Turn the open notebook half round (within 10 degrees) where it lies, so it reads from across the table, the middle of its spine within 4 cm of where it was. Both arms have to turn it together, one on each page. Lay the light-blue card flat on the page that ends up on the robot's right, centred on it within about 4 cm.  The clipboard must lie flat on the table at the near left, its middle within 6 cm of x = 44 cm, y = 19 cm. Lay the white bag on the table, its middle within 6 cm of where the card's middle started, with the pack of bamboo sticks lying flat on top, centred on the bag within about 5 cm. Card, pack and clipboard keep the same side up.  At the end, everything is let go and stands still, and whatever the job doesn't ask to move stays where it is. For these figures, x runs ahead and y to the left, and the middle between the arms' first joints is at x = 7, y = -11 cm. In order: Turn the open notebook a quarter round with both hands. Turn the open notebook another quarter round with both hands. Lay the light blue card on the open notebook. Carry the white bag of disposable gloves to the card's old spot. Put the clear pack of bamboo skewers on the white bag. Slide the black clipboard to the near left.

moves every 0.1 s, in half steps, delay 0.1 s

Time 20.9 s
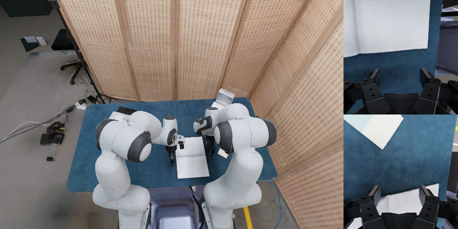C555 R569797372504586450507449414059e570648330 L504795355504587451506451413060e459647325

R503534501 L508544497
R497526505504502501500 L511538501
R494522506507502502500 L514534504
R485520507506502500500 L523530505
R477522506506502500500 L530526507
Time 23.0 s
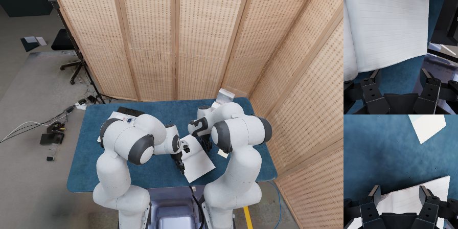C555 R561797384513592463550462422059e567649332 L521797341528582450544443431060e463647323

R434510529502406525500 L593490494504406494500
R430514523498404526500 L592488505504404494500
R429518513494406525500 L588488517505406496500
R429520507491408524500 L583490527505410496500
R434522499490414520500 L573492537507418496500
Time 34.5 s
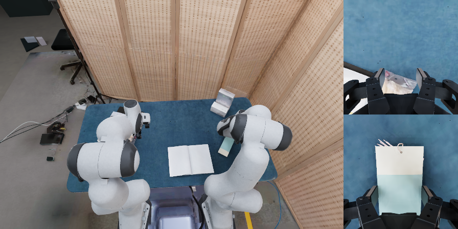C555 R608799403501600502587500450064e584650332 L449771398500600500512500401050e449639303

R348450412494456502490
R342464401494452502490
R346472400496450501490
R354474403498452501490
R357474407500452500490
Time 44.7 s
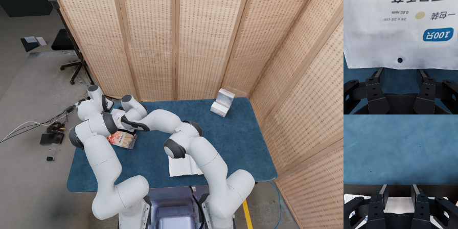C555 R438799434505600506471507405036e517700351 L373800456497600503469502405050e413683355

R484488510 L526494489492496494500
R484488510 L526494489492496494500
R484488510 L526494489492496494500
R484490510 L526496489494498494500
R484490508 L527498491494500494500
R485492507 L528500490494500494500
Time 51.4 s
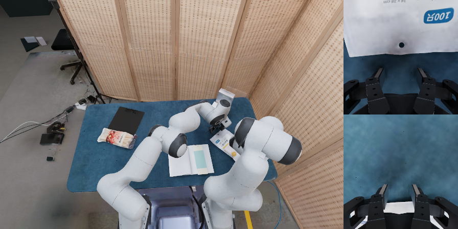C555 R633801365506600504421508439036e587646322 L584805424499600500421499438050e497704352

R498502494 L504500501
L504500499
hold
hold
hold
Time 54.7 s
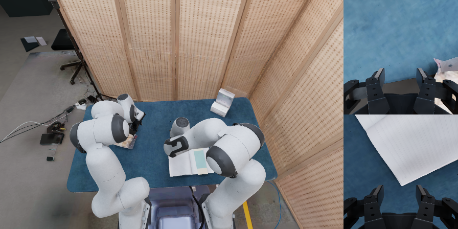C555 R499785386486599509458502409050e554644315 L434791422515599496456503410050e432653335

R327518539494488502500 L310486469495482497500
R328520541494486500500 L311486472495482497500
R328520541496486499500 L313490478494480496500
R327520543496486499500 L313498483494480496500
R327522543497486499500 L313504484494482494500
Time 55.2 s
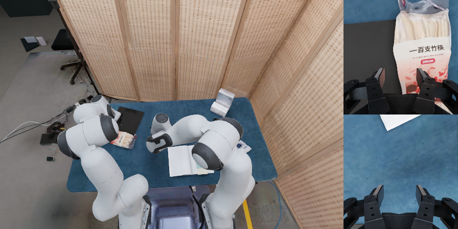C555 R467784391480598507468501405050e542651324 L398788418516599496466502406050e422655333

R331526544497486499500 L313508489494482494500
R336530544497488499500 L311510490494482494500
R367552538499490496500 L348534494494484496500
R399572534498494494500 L387558496494488496500
R439566527498498494500 L439554499494492496500
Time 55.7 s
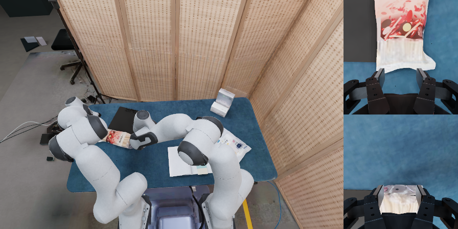C555 R440787395477597505477500403050e530661331 L366790416519598497476501403050e410662335

R469552521497500492500 L475540500495496497500
R485530518500500494500 L489518499
R492514515500500494500 L492502496
R496508512500502494500 L492494494
R497508509500502494500 L493492492
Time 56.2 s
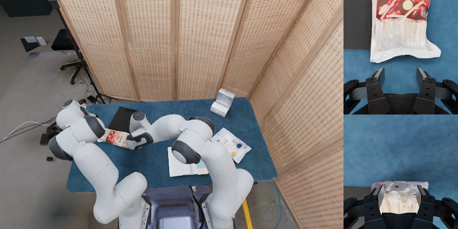C555 R437792397477597505478499402050e525667335 L364796417521598496476501403050e406667338

R499510509 L494496489
R500510506 L496498489
R501508504 L499498492
R503504501 L501498496
L503496497
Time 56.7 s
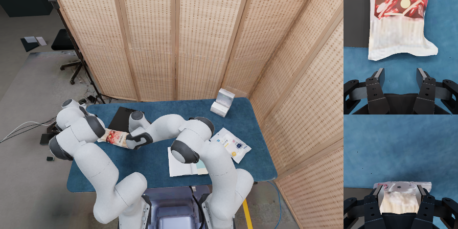C555 R436793398479598505477500403050e525668335 L363796416520598495477500403050e406667338

L503496497
L501496497
L501496497
L501496497
L501496497
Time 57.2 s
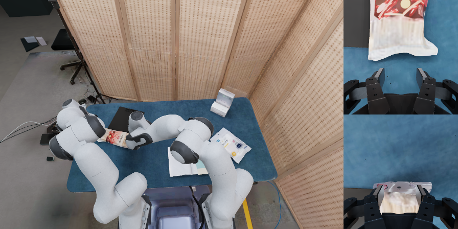C555 R436793398480598505477500403050e524668335 L363795416520598495477500403050e407667338

L501498497
L503500497
L503500497
L503502497
hold
hold
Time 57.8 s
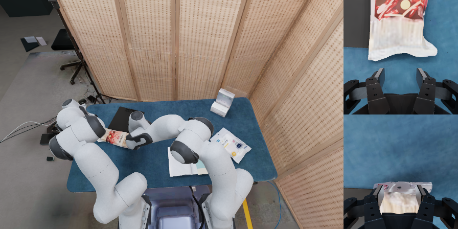C555 R436793398480598505477500403050e524668335 L363795416521598495477499403050e407667338

hold
hold
hold
hold
R503502497
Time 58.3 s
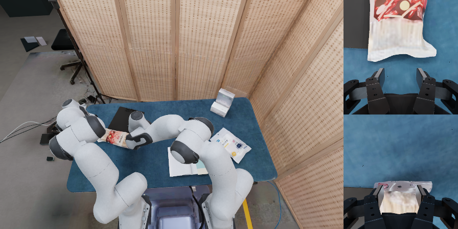C555 R436793398480598505477500403050e524668335 L363795415521598495477499403050e407667338

R503502497
R498526494 L494526500
R491550491 L489552497
R487560494 L489564499
R483566499 L488570502
R475552508 L495556504
R467536515 L502538506
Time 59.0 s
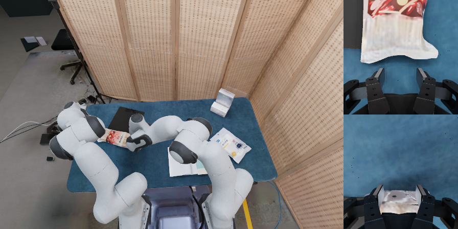C555 R437800395482598503478499403050e523670336 L363802414521598494478499402050e406669339

R454520522504502505500 L512522504
R443510525504502505500 L522512503
R437510527 L532510500
R437514525 L541508497
R451518523 L537508496
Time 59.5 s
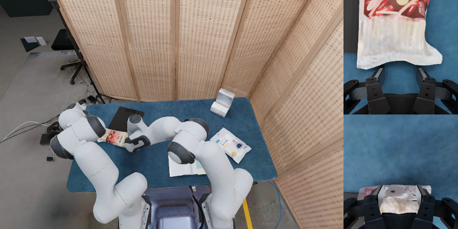C555 R432800397480598504477499403050e521673336 L366804414520598494478499403050e406669340

R465520520 L528508497
R470522518 L527508497
R474522517 L525508498
R474522517 L524508496
R474520517 L522506497
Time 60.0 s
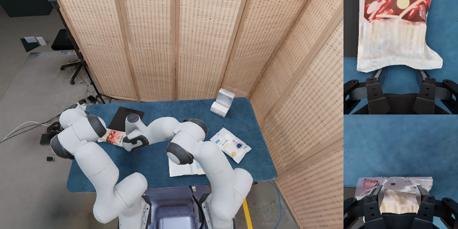C555 R430800397481598504477499403050e519674337 L367804414519598495478500402050e407668340

R473518515 L520506497
R473518515 L520506497
R473518515 L520506497498504494500
R473518515 L520506497498504494500
R473518515 L520506497498504494500
R473518515 L520506497498504494500
R473518515 L520506497498504494500
R473518515 L520506497498504494500
R473518515 L520506497498504494500
R473518515 L520506497498504494500
R460518518 L536506494498504494500
R444518523 L551506489498504494500
R444506523 L551494489498504494500
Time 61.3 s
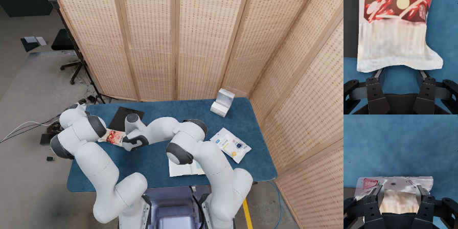C555 R430800397482598503476499403050e519675337 L367804414518598496478500402050e408667339

R446496520504498505500 L549484490498504494500
R454468515504498505500 L548452492498504494500
R472440511 L530420494
R503426509 L530404494
R535418505500504500500 L534398495
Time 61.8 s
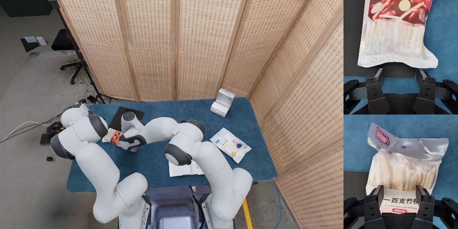C555 R424794399480598505477500403050e519674336 L376798413521598495476500403050e412663337

R587436496500508500500 L573420497500504500500
R632456483500510500500 L609446497498508501500
R672476472498514501500 L643470499498510501500
R691486466499514503500 L661480501501512502500
R700486461501514504500 L666484504503512503500
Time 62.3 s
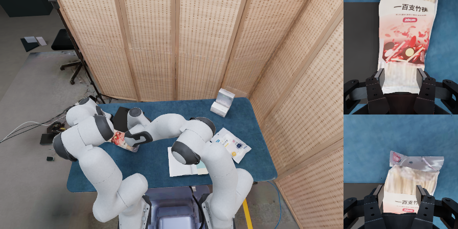C555 R443787400482598505470500404050e528663332 L400789412522597492470498405050e422654332

R701482458501514504500 L663484507506512504500
R698480455501514504500 L659482508506512504500
R695476454502512506500 L657480511506512504500
R692476455504512505500 L657480515506512504500
R690478457504512505500 L660480518508512504500
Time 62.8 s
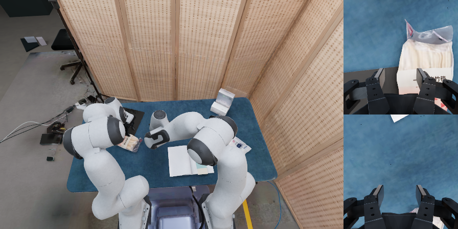C555 R479787395483598506460498408050e544651325 L436789410520597488460498408050e433650330

R688478458506512504500 L661480522507512502500
R685478461506512504500 L664482523507512502500
R683478462508512504500 L665482527507512502500
R684478464507512502500 L668484528506512500500
R685480466507512502500 L669484532506512500500
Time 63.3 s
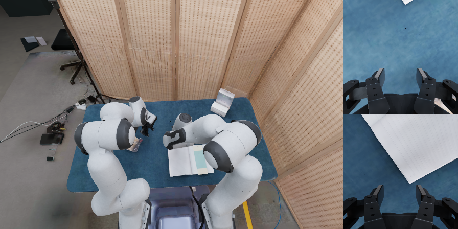C555 R513786390482598507452497413050e557643316 L471787409519597487451498413050e443649330

R686480469507514502500 L671486538506512500500
R685480472507514502500 L673488545506512500500
R683482473509514501500 L678494552506514500500
R680482471507512502500 L680500554504514501500
R678482470507512502500 L683502555504514499500
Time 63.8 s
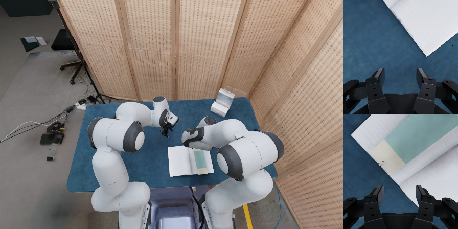C555 R547785385483598509443498418050e568640306 L506784406517598487443499418050e453651333

R678482470507512502500 L685504556502514499500
R676484471504512501500 L687504555502514499500
R675484469503512501500 L687504555500514500500
R674486471503510501500 L690504557500512500500
R672486472503510501500 L690504557500512500500
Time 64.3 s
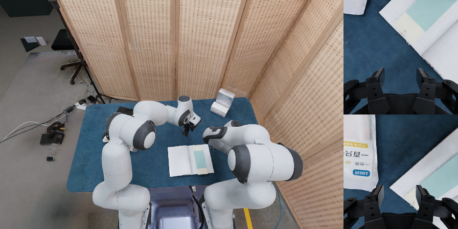C555 R581784381484598512434499425050e576639299 L542783406516598486435500424050e465659341

R673486474504510501500 L691506560501512502500
R673486480503510501500 L690510563501512502500
R676488485502510499500 L690512565501512502500
R659514489502508499500 L666540567503510503500
R643544492 L643566568503506503500
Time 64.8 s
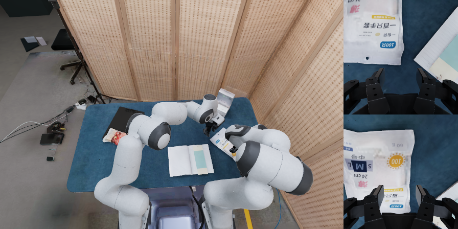C555 R612782376485597516427500432050e581640299 L579781404516597483427500432050e480674348

R598574497 L591590571
R562592502494498496500 L549602572
R537586504492496496500 L513592576504496505500
R528576503494494494500 L492572577506496504500
R528554501496494493500 L484546577508496504500
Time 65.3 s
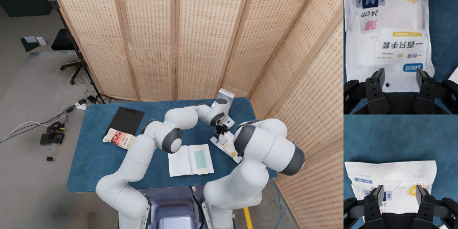C555 R623794374483597516425498434050e583642314 L591796406515597481426498433050e491690352

R529538499498496494500 L482528573507498502500
R540522487500498494500 L474514578509500501500
R547512476503498495500 L463510586507500502500
R554508465 L451508594507502502500
R558504459 L444510597507502502500
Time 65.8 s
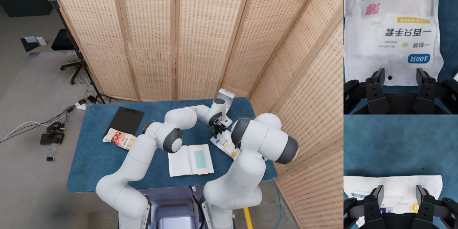C555 R627798370484598515426498433050e583645322 L588799411515597482427499432050e491694353

R544504468 L454510583507502502500
R530504482 L467510566505502503500
R515504493 L480510553505502503500
R508504497 L486510547505504503500
R506504498 L487510544505504503500
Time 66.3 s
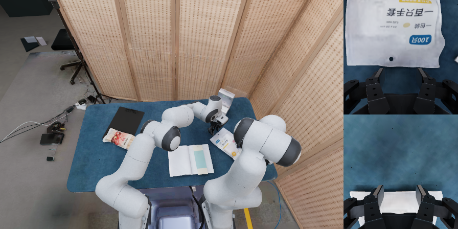C555 R632798367485598515425499433050e585645321 L584799416516597482427499431050e489695355

R506504498 L487508544505502503500
R506504498 L490506546507502502500
R506504500 L495496542506500500500
R506504500 L501486535
R503502503 L506480523
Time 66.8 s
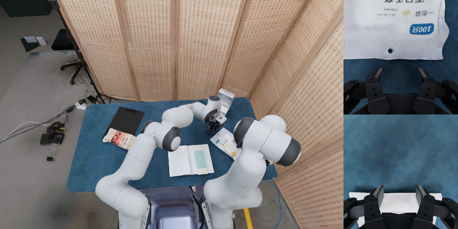C555 R633798366485598515426500432050e585645322 L582802420513598483426498433050e490698356

R501500504 L504482513
R499500504 L503490503
R497500503 L503498497
L502502493
L500502494
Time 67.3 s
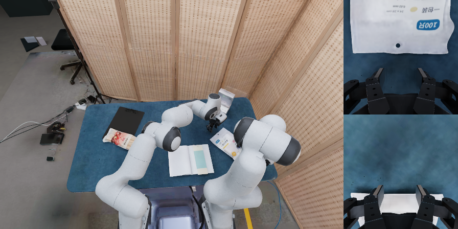C555 R633798367485598516427500432050e585645322 L583800422514598484426500432050e490699356

L499502496
L497502497
L497502497
L497500497
L497500499
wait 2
R470466504 L468466498
R439432508498498501500 L438432498500496500500
R391428513500494500500 L385426496500494500500
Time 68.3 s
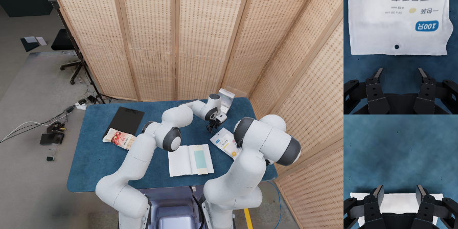C555 R632797367485598512427498432050e585644319 L581799422513598484426499432050e487695356

R348434519506492500500 L346430493499490498500
R320452518509490501500 L317450481499488496500
R313468514508488499500 L302470469499488496500
R317478513508488497500 L301482461499488496500
R323484513507488496500 L304484456499488496500
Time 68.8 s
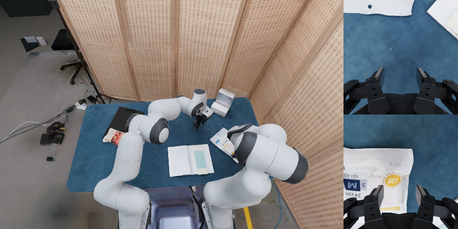C555 R603790371483598511432496427050e580640304 L550792426513598486431498427050e471677355

R327486514507488496500 L310482456500488494500
R330488515508488497500 L314480461500486494500
R331488517508490497500 L315478465503486495500
R332488516508490497500 L318478468503486495500
R334488515506490498500 L322478471503486495500
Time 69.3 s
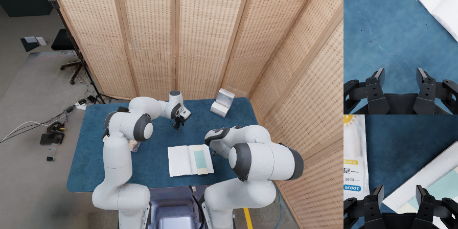C555 R571789375483598510439497421050e575639301 L513792423514598485438497422050e455664348

R336490515506490498500 L322480473504486494500
R339492518506490498500 L324480477504486494500
R340496526506490498500 L322482479505486496500
R339500531504490499500 L322482484505486496500
R340502532503490497500 L322484486505486496500
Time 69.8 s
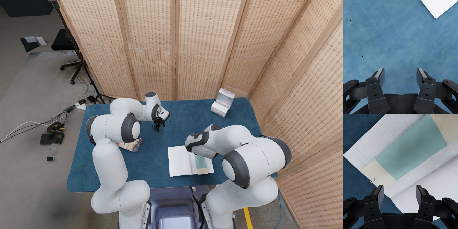C555 R539787377481598510446498416050e568639303 L477791420516598486444497417050e442656341

R338506533503490497500 L325484487505486496500
R336506534503490497500 L325486489506486498500
R337508536503490497500 L328486490505486496500
R335508536503490497500 L329484492505486496500
R335508536504488499500 L330484491503488497500
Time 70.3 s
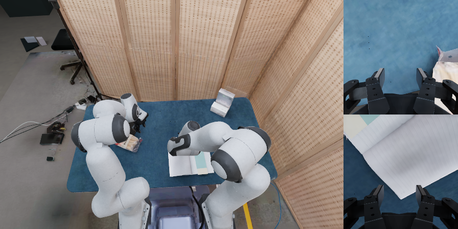C555 R509786381481598508453498412050e557642311 L441791419517598489452498412050e433654336

R332508535504488499500 L330484491503488497500
R330508534502488499500 L330484496503488495500
R330506534501488497500 L329484500503488495500
R328506534501488497500e429546558 L329486505503486495500
R329506536501488497500e426550556 L329492511502486493500
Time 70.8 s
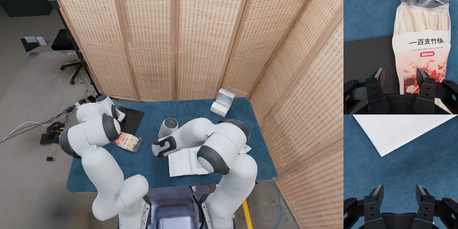C555 R478786384480598508460499408050e546647319 L406789415516598491460498409050e424654333

R333510537501490497500 L328500515500488494500
R339514535501490497500 L327506518500488494500
R369536531501492497500 L363532520502490493500
R397556526501494497500 L399558521502494493500
R438550523 L449556523500498494500
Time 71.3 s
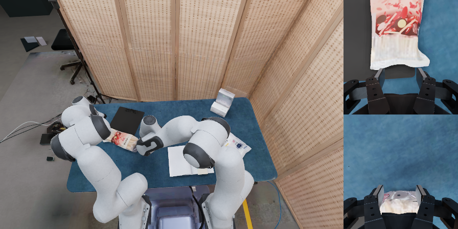C555 R452789388479598505466498406050e535655327 L375790413518598493467499406050e414659334

R467536522 L481540525e480538534
R483514518 L494520527
R489498516506498500500 L498504524
R492490513506498500500 L499496522
R494490513506498500500 L497496518
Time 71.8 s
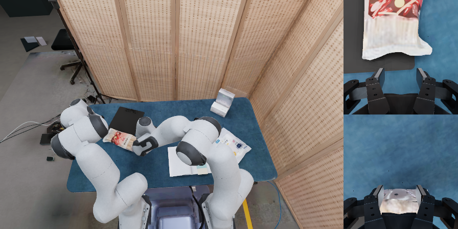C555 R448794389480598504467497406050e530660331 L373795415519598492467498406050e411664338

R497492509 L498498513
R500496506 L499502509
L501504504
L503504501
hold
